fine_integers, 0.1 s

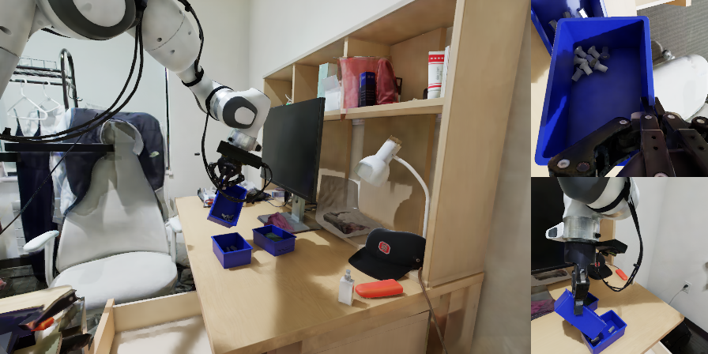R 564 229 199, -27 32 -91, -83 40 39, 4. Camera 191 -551 390, 58 80 -16, 81 -59 2
56430,22895,19900,15499,-25679,-6504,393

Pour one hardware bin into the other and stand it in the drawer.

55222,19769,19497,16248,-26566,-9525,0
